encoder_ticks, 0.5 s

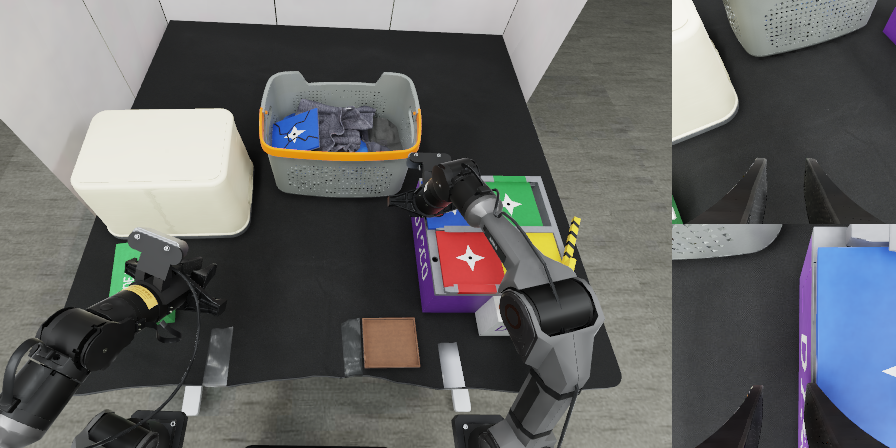R joints 14 113 -91 -5 55 16, 450 -202 134, 31 4 -95, 2 -100 -4, 22. L joints -20 50 -41 -6 36 4, 248 196 268, 70 -31 -65, -40 -92 0, 20. Camera -4 -7 857, 50 -2 -87, 1 -100 2
2206,3333,1007,1990,2668,2232,22,1819,2620,1584,1982,2458,2097,20

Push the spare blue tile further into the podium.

2210,3317,957,1967,2734,2247,22,1819,2620,1584,1982,2458,2097,20
